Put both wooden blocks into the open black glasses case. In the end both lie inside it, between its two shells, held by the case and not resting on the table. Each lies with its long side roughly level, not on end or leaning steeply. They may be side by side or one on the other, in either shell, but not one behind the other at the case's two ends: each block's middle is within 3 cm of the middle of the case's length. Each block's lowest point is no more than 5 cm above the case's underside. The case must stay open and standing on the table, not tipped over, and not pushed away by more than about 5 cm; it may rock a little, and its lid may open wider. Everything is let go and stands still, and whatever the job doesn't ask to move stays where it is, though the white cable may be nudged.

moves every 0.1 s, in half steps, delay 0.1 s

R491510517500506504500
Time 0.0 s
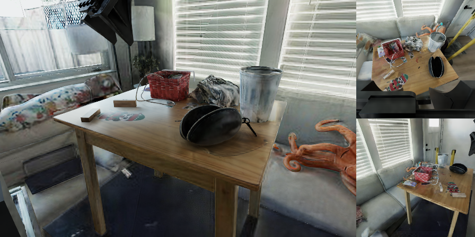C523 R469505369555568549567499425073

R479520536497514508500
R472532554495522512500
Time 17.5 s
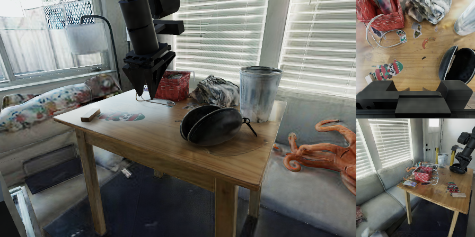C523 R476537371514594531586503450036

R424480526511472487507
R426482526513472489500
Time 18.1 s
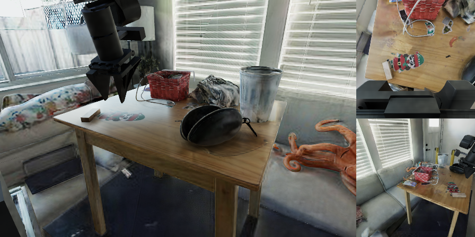C523 R456540375508594534595504468047

R426492526513474491500
R432492525513476491500
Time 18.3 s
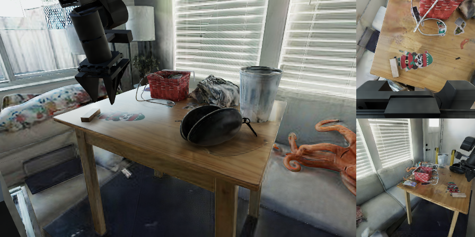C523 R449542376505594535597504476047

R456486521513484491500
R464484519513488491500
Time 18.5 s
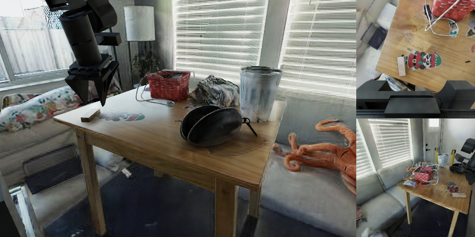C523 R443543377503594535599504483047

R471482518515492493500
R469484518513492493500
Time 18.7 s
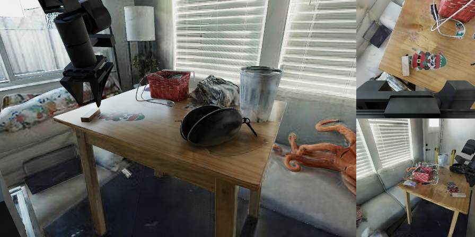C523 R439544378501593536599503488047

R473484516513494493500
R479482514512496495500
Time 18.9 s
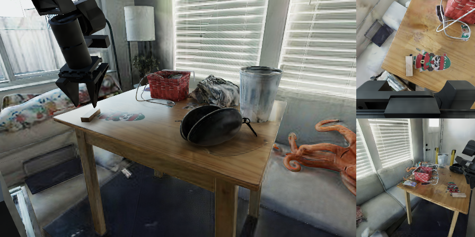C523 R436545379500593536600503492047

R483480513512498495500
R487480513510500495500
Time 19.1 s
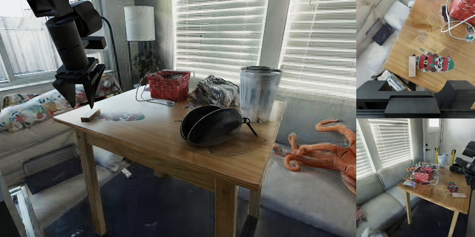C523 R435546379499593536600503493047

R485480513510498495500
R485482511510500495500
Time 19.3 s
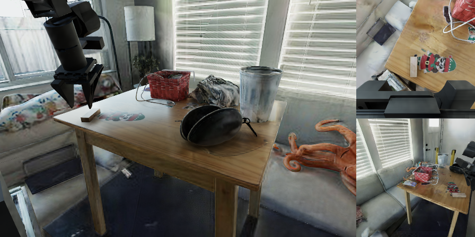C523 R433546379499593536600503495047

R485482509510500495500
R491480507510502495500
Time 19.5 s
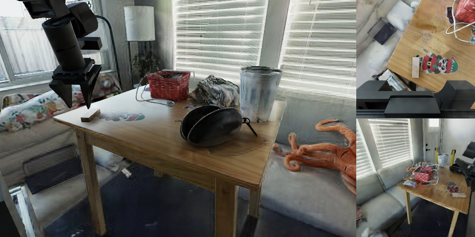C523 R432546380498593536600503497047

R499476508510504495500
R503474508513504493500
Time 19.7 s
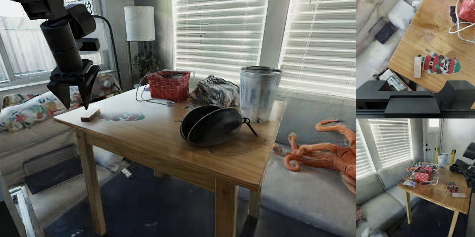C523 R431547380498593536600504497047

R503474508512504495500
R503476508510504495500
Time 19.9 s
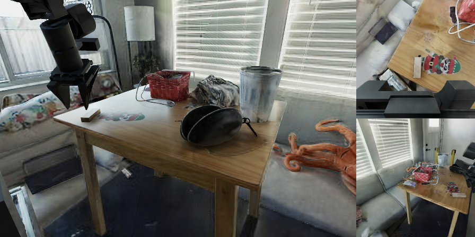C523 R431547380498593537600503497047

R504476506510504495500
R504480506508504495500
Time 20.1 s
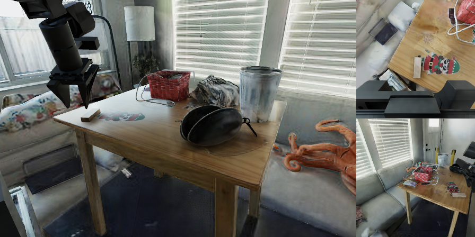C523 R431546380498592538600503497047

R502488504506502496500
hold
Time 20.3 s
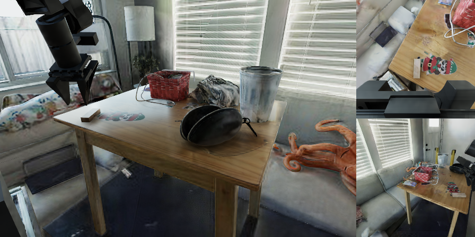C523 R431544381500591541600502496047

R500504498
R500502496
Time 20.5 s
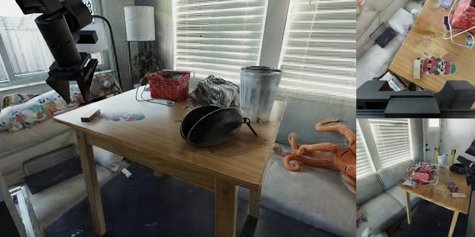C523 R431543381500591542600502496047

hold
hold
R504522520498502500500
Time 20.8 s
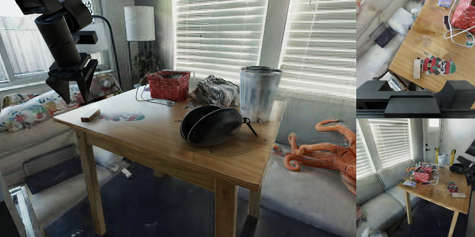C523 R431543381500591542600501496047

R505540539498504500500
R506552549
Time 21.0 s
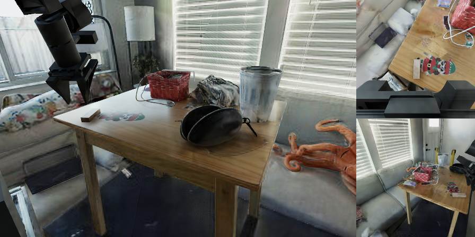C523 R431544382501591542600501496047

R508554551498506500500
R512542549
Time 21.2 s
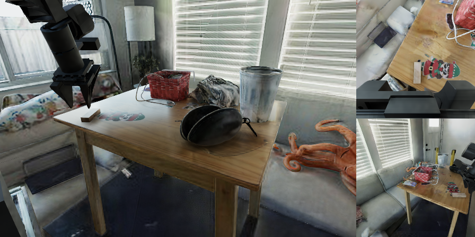C523 R431549384500592540600502495047

R512532547
R513524543
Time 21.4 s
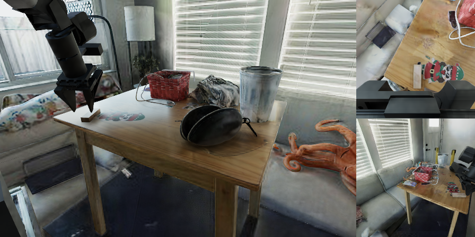C523 R431553387501592540600501494047

R513518541
R511514539
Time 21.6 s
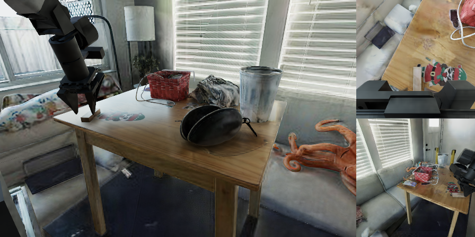C523 R431554388501592539600501494047

R511512539
R511508539
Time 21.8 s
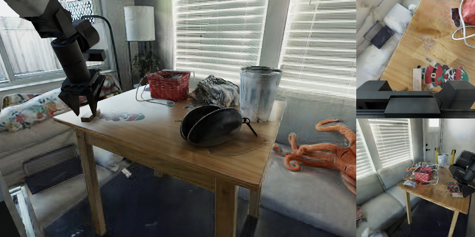C523 R431556389501592539600501493047

R513508541
R513506539
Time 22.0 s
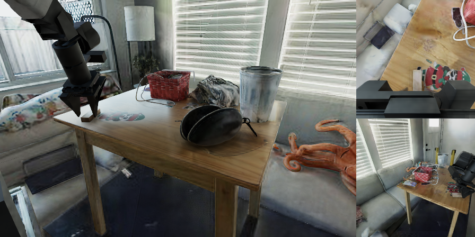C523 R431557391502592539600501493047

R511504535
R510500529
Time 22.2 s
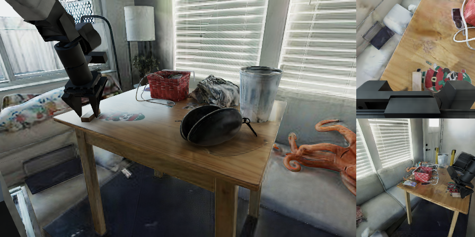C523 R432557391502592540600501493047

R508498525
R508498525
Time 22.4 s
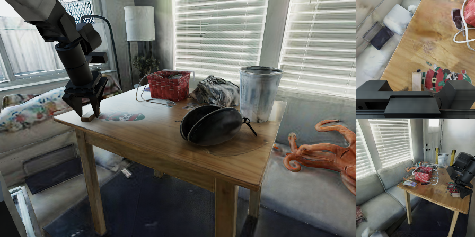C523 R432558392502592540600501493047

R508498523
R508498523
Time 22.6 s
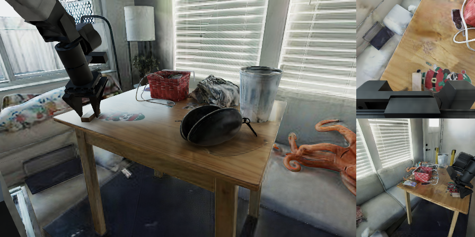C523 R432558392502592540600501493047

R507498519
R503500510
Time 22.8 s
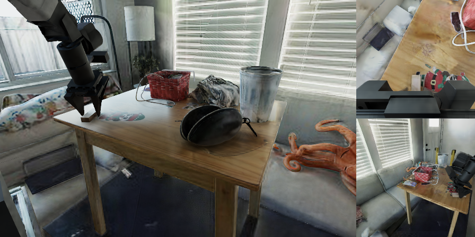C523 R432557394502591541600501493047

hold
hold
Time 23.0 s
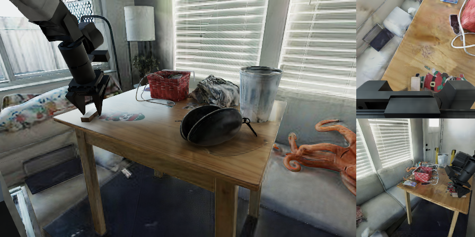C523 R433557395502591541600501493047

hold
hold
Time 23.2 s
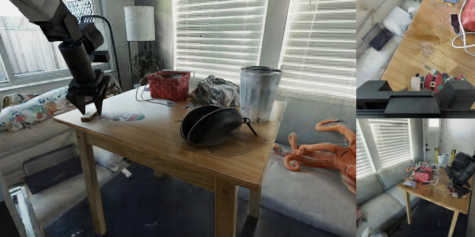C523 R433557395502591541600501493047

hold
R500500500500500502460
R500500500500500500460
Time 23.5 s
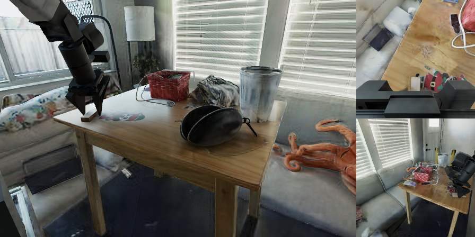C523 R433557395502591541600501493041

R500502498498500502466
R500502498498500502479
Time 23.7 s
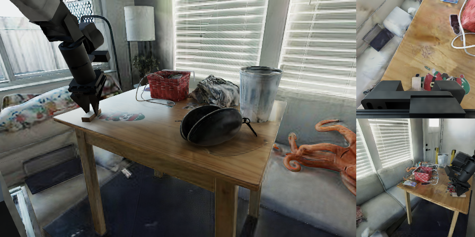C523 R433557395502591541600501493021

R500502498498500502480
R498502496498500502480
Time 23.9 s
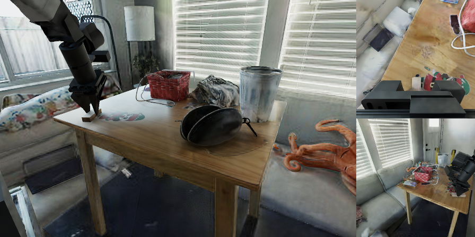C523 R433557396502591541600501493021

R500480494
R503458492
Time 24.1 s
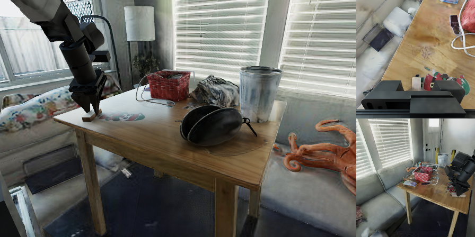C523 R433557396502591541600501493021

R515428489500506500490
R523406482500512500490
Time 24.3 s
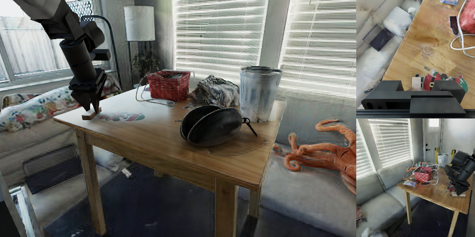C523 R433555396502592540600501493021

R551392466500524500490
R578388452500534500490
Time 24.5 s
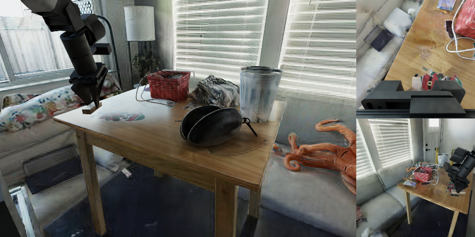C523 R435550396502592540600501491021

R589410443500536500490
R583436436498532500490
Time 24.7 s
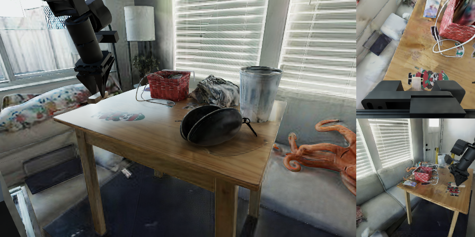C523 R442542395507591541598501482021

R567456437496526502490
R567466441496524502490
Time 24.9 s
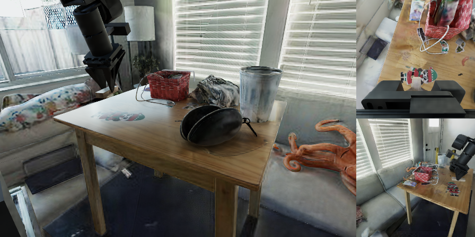C523 R451538391511591540596501471021

R572466447498524500490
R576472452500524500490
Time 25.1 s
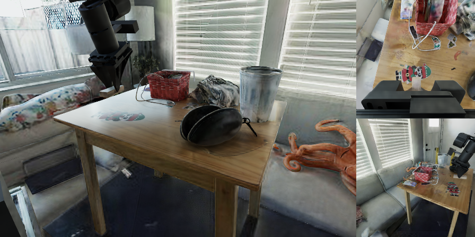C523 R455536388513591539594501466021

R578482452498522500490
R576494452496522502490
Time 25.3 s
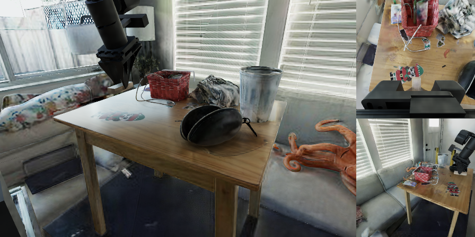C523 R463533385517590539591501459021

R574502454494520504490
R574504452494520504490
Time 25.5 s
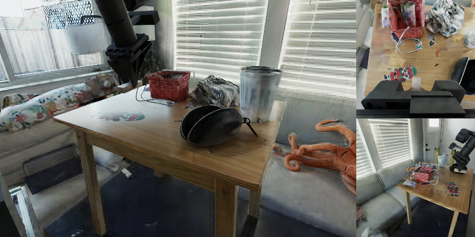C523 R469532383520590538588501452021

R576502452496520504490
R576502454496520502490
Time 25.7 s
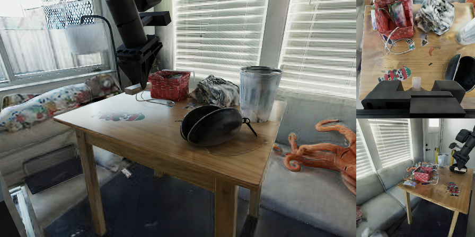C523 R476533380522591536584501446021

R576502454496520502490
R576504454496520502490
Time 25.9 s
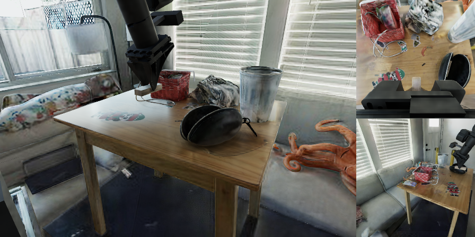C523 R484533376525591534580501440021

R574506454496520504490
R576508450496522504490
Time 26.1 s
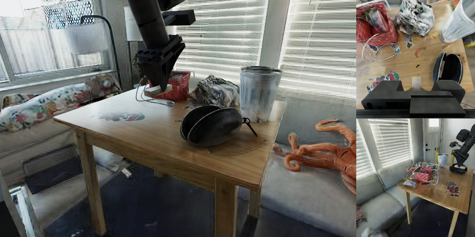C523 R489533374526591533577501437021

R574510450496524504490
R568510451496524504490
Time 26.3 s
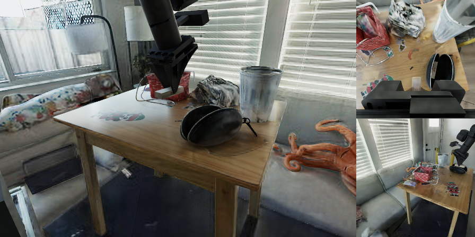C523 R496533372528590532573501432021

R545508461496518504490
R535508467496516504490
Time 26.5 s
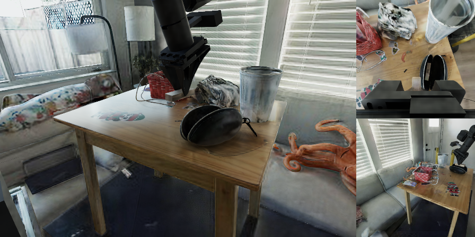C523 R503534369530590530570501428021

R528508470496514506490
R530508470498514506490
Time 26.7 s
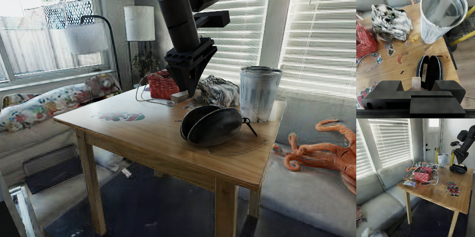C523 R505534368531590529567501426021

R531508468496514504490
R521508467496512506490
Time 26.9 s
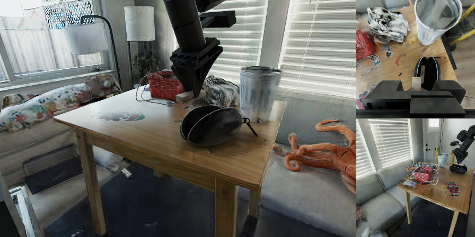C523 R509535367532590528565501424021

R516508471496512506490
R514508475496510504490
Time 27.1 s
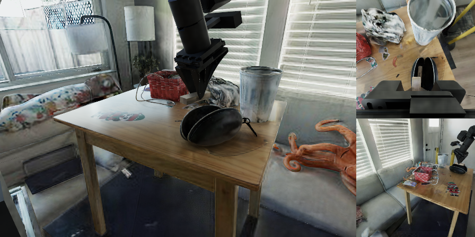C523 R511535366532590528564501423021

R512508473496510504490
R514508473496510504490
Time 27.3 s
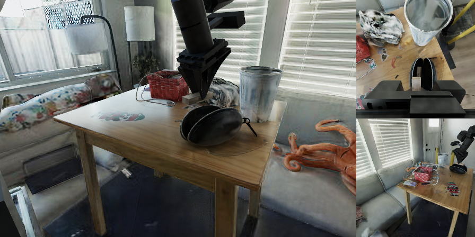C523 R512535365533590527563501422021

R514506473496510504490
R510506477498508504490
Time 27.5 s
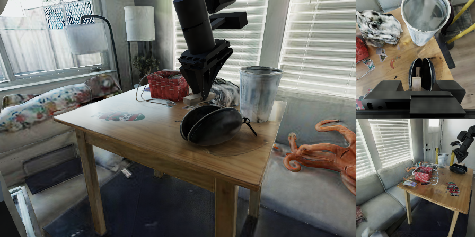C523 R513535365533590527561501421021

R504506478496506504490
R500506480496504506490
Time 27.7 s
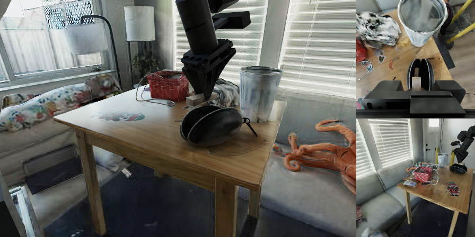C523 R514535364534590526561501420021

R499506482496504506490
R499506482496504504490
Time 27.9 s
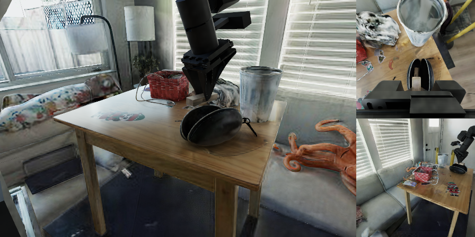C523 R514535364533590526560501420021

R497508482498504504490
R497508484498504504490
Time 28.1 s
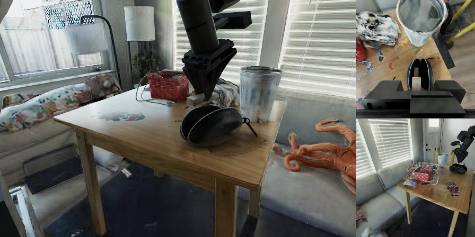C523 R514535364533591526560501420021

R497506488
R494506494
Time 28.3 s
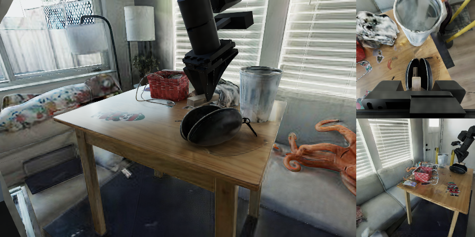C523 R515535363533591525559501419021

R494506498
R496506500
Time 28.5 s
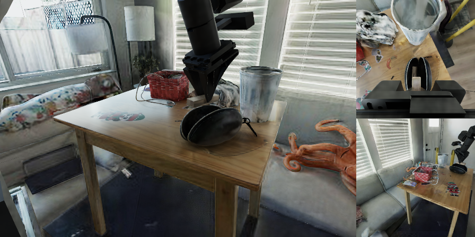C523 R514535362533591525559501419021

R496504500
R496504502
R496504500
R496504500
R496504500
R498504502
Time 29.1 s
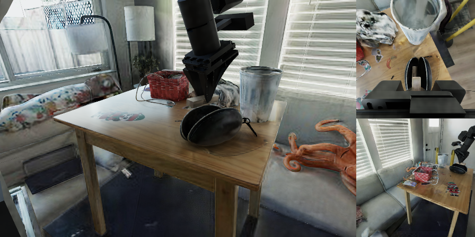C523 R514536362532591525559501419021

hold
hold
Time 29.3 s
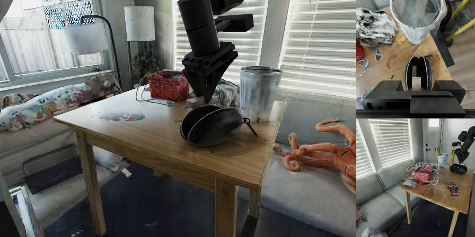C523 R514536362532592524559501419021

hold
R504504504
R506510506
R508514507
R509520509
R511524511
R515524513
